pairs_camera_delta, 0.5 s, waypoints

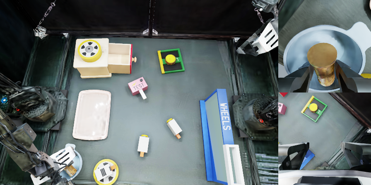R 349 -159 573, -28 3 96, 75 -62 23, 64. L -280 282 682, 8 45 89, 79 -57 22, 32. Camera 784, -1 -36 -93

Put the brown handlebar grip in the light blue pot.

R: position x=+0 y=+0 z=+0 rotation rx=+0.0 ry=+0.0 rz=+0.1 | L: position x=-4 y=-2 z=+8 rotation rx=+1.8 ry=-0.8 rz=+0.8 grip=+12
